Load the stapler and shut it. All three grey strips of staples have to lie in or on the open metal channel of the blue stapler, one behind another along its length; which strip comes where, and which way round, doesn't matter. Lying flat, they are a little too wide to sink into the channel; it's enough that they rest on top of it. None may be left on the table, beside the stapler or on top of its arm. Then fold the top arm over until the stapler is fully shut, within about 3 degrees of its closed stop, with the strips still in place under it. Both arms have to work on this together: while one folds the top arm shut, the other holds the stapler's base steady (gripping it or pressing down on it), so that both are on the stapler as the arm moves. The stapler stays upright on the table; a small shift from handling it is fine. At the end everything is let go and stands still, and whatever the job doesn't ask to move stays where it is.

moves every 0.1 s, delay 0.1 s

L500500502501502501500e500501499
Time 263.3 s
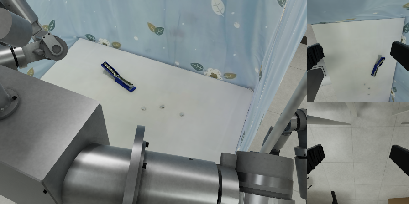C550 R596742367499600497542503591096e620709307 L363683489506598520544479587096e404670457

L501499509502507504500e500503498
L503499518504513507500e500507496
L507499526506519510500e500510493
L513499533506525513500e500513491
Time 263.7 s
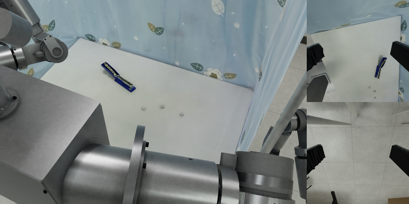C550 R596742367499600497542503591096e620709307 L364682495502597524559479578096e404672456

L522500537507530514500e499515490
L533503539507533515500e499517487
L545507539507537515500e499518486
L558513536506540514500e498518485
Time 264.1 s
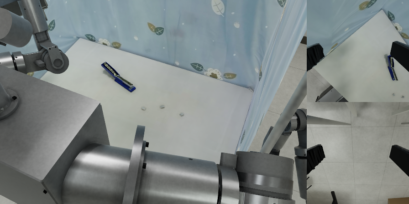C550 R596742367499600497542503591096e620709307 L376683513496593536592489539096e404679451

L569520529504541513500e498518484
L578529518502542511500e498518483
L584537506501541509500e497519483
L585543493499540507500e496518483
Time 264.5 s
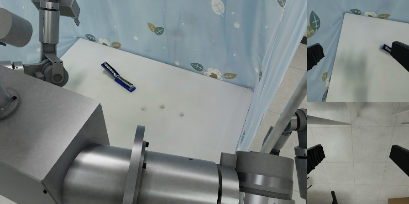C550 R596742367499600497542503591096e620709307 L409693524506590542597506475096e403687444

L583548481497538505500e497516483
L577551471496535503500e497515483
L568550464495532501500e496515484
L558547460495527500500e496513485
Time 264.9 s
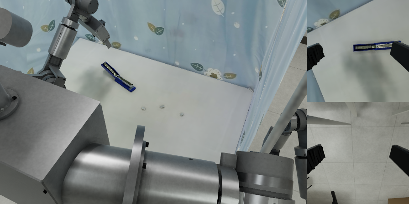C550 R596742367499600497542503591096e620709307 L445714515523593530566508426096e402694437

L547541460495522500500e497511487
L536534464495518499500e497508490
L524524473496512499500e498506492
L512514484498506500500e499503496
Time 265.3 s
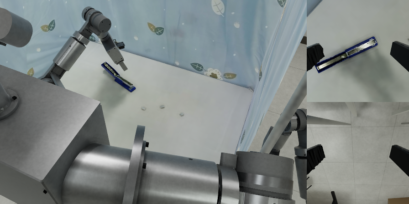C550 R596742367499600497542503591096e620709307 L465731498532594513538500408096e400698432

L504505494e500501498
hold
hold
hold
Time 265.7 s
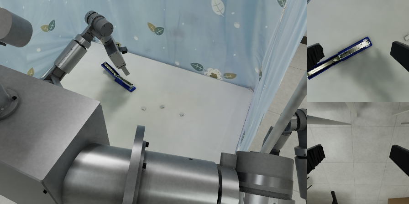C550 R596742367499600497542503591096e620709307 L466733497532594512536500407096e400699431

hold
L503500500e500499501
L511499500502500499500e500499501
L520497500505498498500e500500499
L529498498507497498500e500499499
L537498495508497497500e500499499
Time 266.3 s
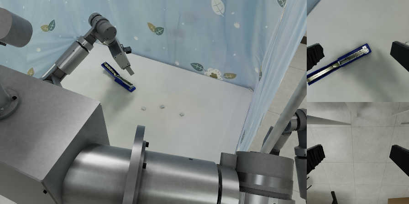C550 R596742367499600497542503591096e620709307 L473732497534592518538504408096e400699430

L542499491508496496500e500499498
L547502486508497494500e501499498
L550505480509498493500e500499496
L550509474508498493500e501499496
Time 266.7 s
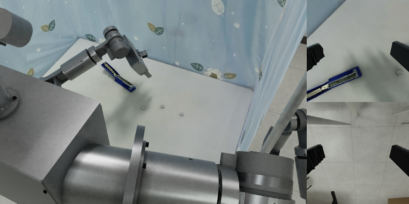C550 R596742367499600497542503591096e620709307 L494732492540586532544513411096e400698430

L550514469506498491500e502498495
L546518466505499491500e501499494
L541522463503501491500e502499494
L536524462502501491500e502499493
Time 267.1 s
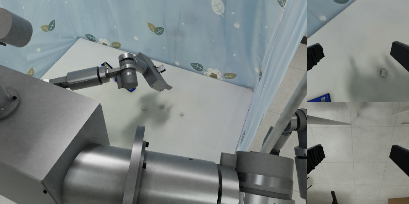C550 R596742367499600497542503591096e620709307 L519739476553575540547513413096e401698427

L530527463501501492500e502499492
L525527465499502492500e502500492
L519527468498502493500e501500493
L514525473498501494500e501500493
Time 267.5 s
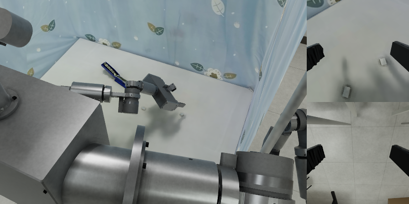C550 R596742367499600497542503591096e620709307 L530749462562568538547507412096e402697424

L510521478498501495500e501500493
L507517482498502497500e501500495
L504513487498501498500e501500496
L502507493e500501498
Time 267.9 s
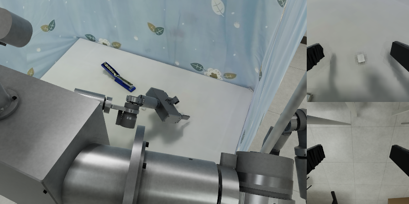C550 R596742367499600497542503591096e620709307 L534758453568565535545501411096e402697422

L500503498e499501499
hold
hold
hold
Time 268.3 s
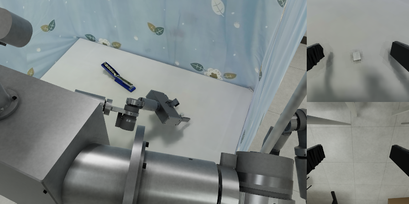C550 R596742367499600497542503591096e620709307 L535759452568565535545500411096e402697421

hold
L501504500e501500498
L501512501e503498493
L501512502e503498492
L500505501e501500496
hold
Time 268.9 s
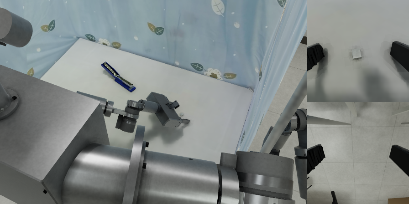C550 R596742367499600497542503591096e620709307 L535763452568565534545500411096e404696418

hold
hold
hold
L500500500500500500460
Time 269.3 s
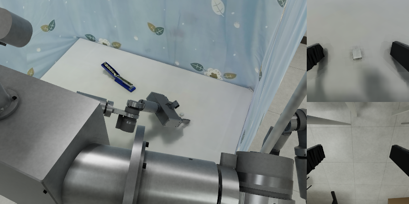C550 R596742367499600497542503591096e620709307 L535763452568565535545500411096e404696418

L500500500500500500460
L500500500500500500460
L500500500500500500460
L500500500500500500470
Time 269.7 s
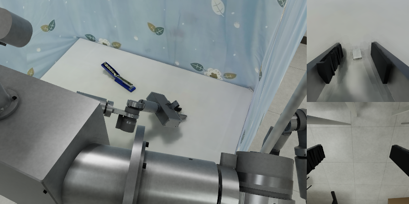C550 R596742367499600497542503591096e620709307 L535763452568565535545500411026e404696418

L500500500500500500484
L500500500500500500495
hold
hold
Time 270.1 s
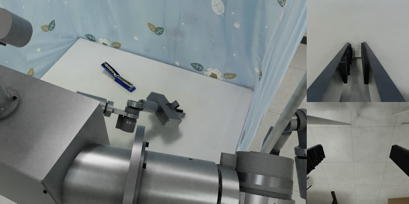C550 R596742367499600497542503591096e620709307 L535763452568565535545500411013e404696419

hold
L500494500
L500488500
L500487501
L500487501
L500486500e497498516
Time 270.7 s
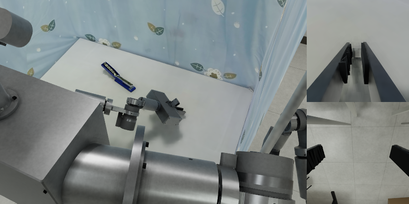C550 R596742367499600497542503591096e620709307 L535759452568565534545500411013e403697422

L501486500e498496518
L501486502
L500489501
L500495501
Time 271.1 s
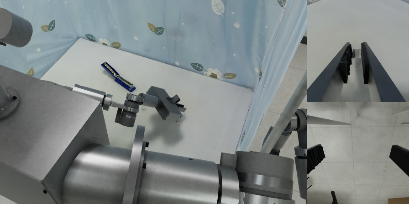C550 R596742367499600497542503591096e620709307 L535753452568565534545500411013e402695427

hold
hold
hold
L499500501e499501502
L498500505e498501503
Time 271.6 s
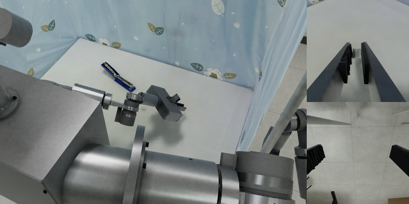C550 R596742367499600497542503591096e620709307 L535752452568565534545500411013e402695427

L496501510501500502500e498501503
L493501513501500504500e498501504
L491501517501500504500e497501506
L489501520501500504500e496502507
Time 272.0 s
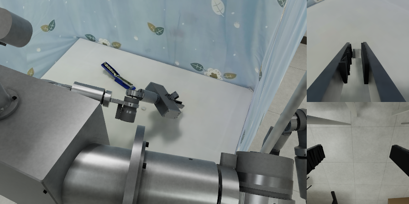C550 R596742367499600497542503591096e620709307 L533753457566567535545503411013e401696429

L486502523500501505500e495502508
L484503525500501506500e495502508
L482503526500501507500e496501508
L480504526500502508500e495501510
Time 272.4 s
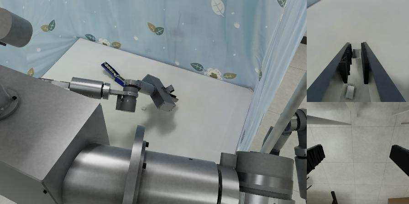C550 R596742367499600497542503591096e620709307 L526754467560572535543508410012e399696432

L478504526499503508500e494502510
L477504526498504508500e493503510
L475505524497505507500e493503511
L474505522497507507500e492504511
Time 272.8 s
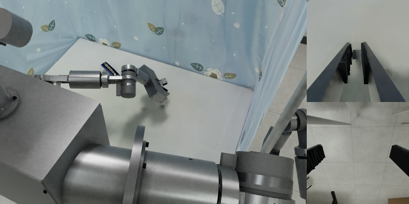C550 R596742367499600497542503591096e620709307 L515756478552580530536511407012e397697436

L474505521496508507500e493502511
L474503518495508505500e493502511
L474503516495509504500e492503510
L475503514495511504500e493502510
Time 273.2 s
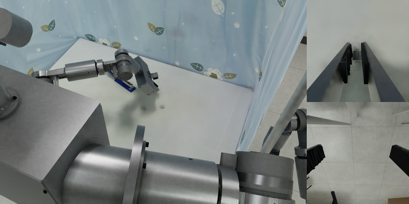C550 R596742367499600497542503591096e620709307 L503758486547587518523508403012e394698441

L476500511494512502500e493502510
L477498509494512500500e492503510
L478498507494513499500e492503509
L479496505494513497500e493503508
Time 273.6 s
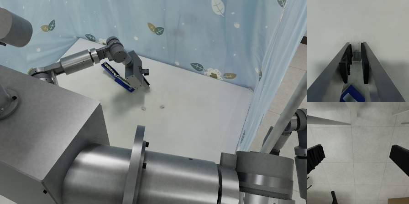C550 R596742367499600497542503591096e620709307 L492759490546589501503499400012e391700445

L481494504495513495500e492504507
L483493504495513494500e493503508
L484491503496512493500e494502507
L485490502497512492500e494503506
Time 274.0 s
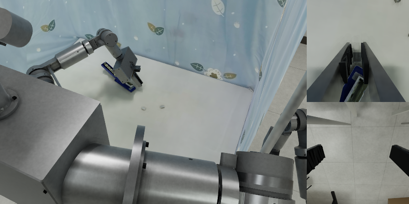C550 R596742367499600497542503591096e620709307 L484756491551584483481492402012e388701448

L486490502497512491500e495502506
L487488502498511490500e495501506
L489488502498509490500e495502505
L490489502499508491500e496501505
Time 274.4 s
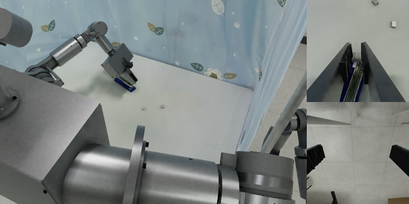C550 R596742367499600497542503591096e620709307 L478752491558576470462492408012e385702450

L491489502500508492500e497501504
L492490502500506492500e497500504
L493491502500505493500e497501503
L494494501500504494500e498500503
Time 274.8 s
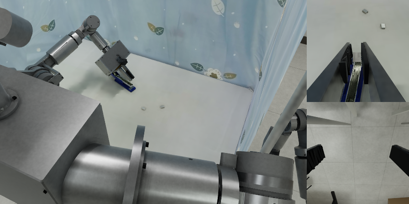C550 R596742367499600497542503591096e620709307 L474747491563568463451497413012e384702452

L497495502500502496500e499500502
L498498501500501498500e500499502
L499499501e500499501
hold
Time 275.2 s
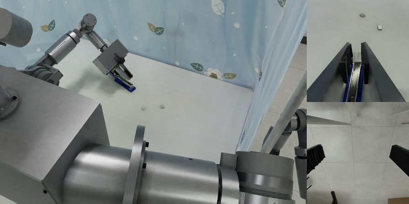C550 R596742367499600497542503591096e620709307 L473746491566564461449500414012e383703452

hold
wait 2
L500508501e499499502
L502524500500501500500e498499504
L501527499e498499504
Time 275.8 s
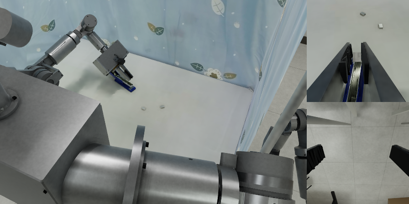C550 R596742367499600497542503591096e620709307 L474751492566564460448500415012e383703453

L499513499e499499502
hold
hold
hold
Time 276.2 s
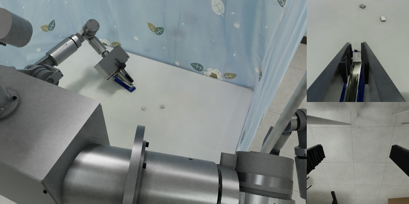C550 R596742367499600497542503591096e620709307 L473754491565564460448500415012e383703453

hold
L500500500500500500516
L500500500500500500516
hold
hold
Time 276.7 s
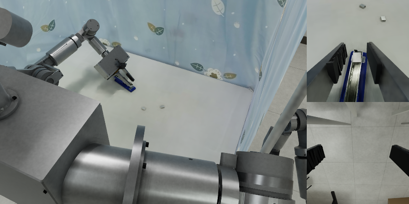C550 R596742367499600497542503591096e620709307 L473754491565564460448500415028e383703453

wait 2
L500494500
L500488500
L501486500
L501486500
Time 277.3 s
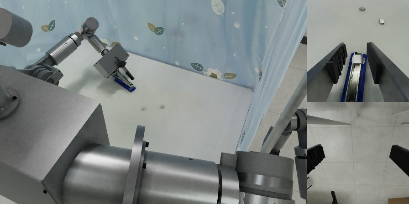C550 R596742367499600497542503591096e620709307 L473751491565564460448500415028e383702453

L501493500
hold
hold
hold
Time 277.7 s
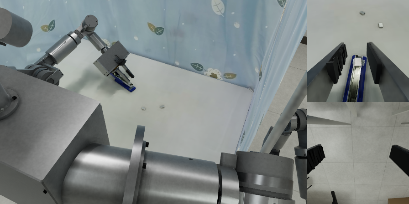C550 R596742367499600497542503591096e620709307 L474748492565564460448500415028e385704448

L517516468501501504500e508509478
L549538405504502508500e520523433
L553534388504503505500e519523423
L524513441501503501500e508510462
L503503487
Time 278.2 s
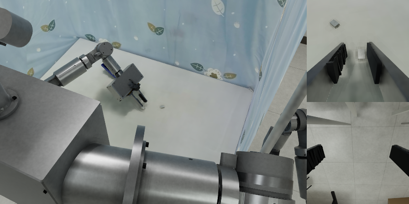C550 R596742367499600497542503591096e620709307 L490759460560571462446500416028e389709431

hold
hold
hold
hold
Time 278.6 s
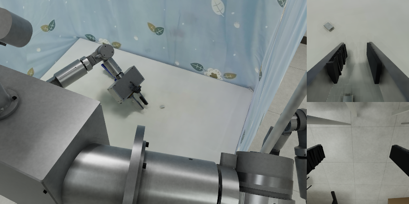C550 R596742367499600497542503591096e620709307 L490759459559571461445500416028e390709430

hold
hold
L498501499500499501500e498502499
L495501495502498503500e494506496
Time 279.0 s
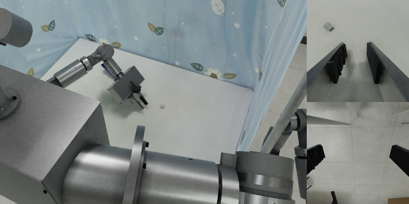C550 R596742367499600497542503591096e620709307 L490759459559571462446500416028e389710429

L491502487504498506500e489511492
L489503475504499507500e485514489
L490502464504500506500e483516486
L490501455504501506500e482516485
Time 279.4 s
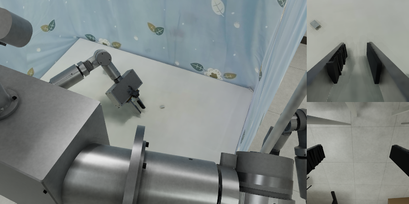C550 R596742367499600497542503591096e620709307 L486759449553578468447501415028e384715425

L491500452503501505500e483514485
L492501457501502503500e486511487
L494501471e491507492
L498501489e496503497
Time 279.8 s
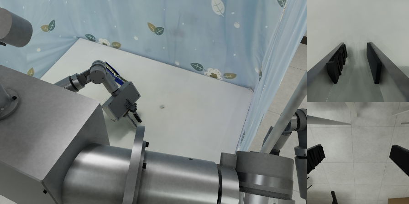C550 R596742367499600497542503591096e620709307 L483759432548582468446500416028e379719420

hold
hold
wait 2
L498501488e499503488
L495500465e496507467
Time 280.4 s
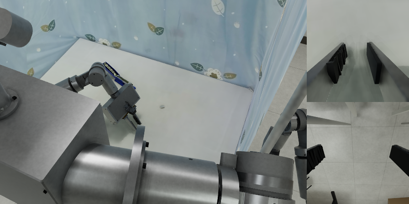C550 R596742367499600497542503591096e620709307 L483760430548582468445500416028e378720418

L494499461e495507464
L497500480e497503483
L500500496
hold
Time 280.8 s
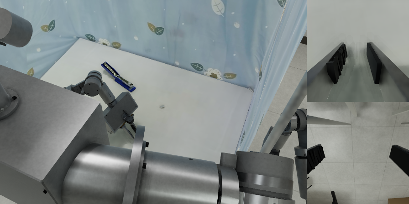C550 R596742367499600497542503591096e620709307 L481760419548582468445500416028e377722409

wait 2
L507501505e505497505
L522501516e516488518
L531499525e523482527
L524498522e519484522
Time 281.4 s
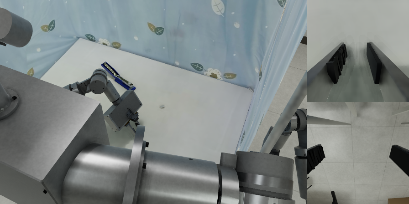C550 R596742367499600497542503591096e620709307 L489760425548582468446499416028e381719414

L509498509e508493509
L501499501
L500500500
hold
